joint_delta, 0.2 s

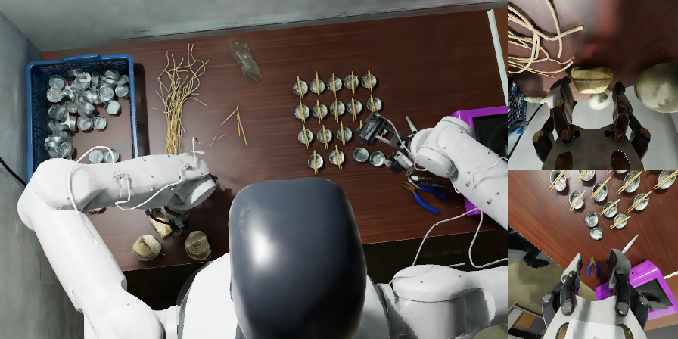R joints -63 -9 50 -119 -22 -13 63, 326 -311 138, 17 20 -97, 77 -64 0, 46. L joints 2 -62 41 -98 1 18 -67, 237 236 21, -24 34 -91, -82 -58 0, 71. Camera 75 36 1562, 17 -2 -99, -11 -99 0

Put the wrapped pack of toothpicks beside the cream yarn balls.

R500500500500500500500499 L448528490441488509468501
